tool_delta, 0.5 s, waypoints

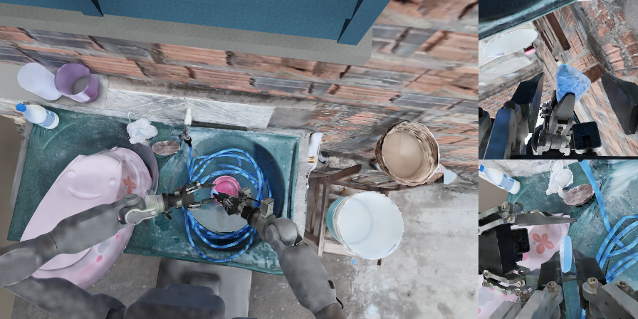R -82 1131 35, -75 50 43, 65 66 38, 13. L -91 1138 44, 91 35 21, -3 -46 89, 53. Camera 1349, 0 99 15, 100 0 0

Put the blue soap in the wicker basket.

R503505471498500500487 L502501472499501500503
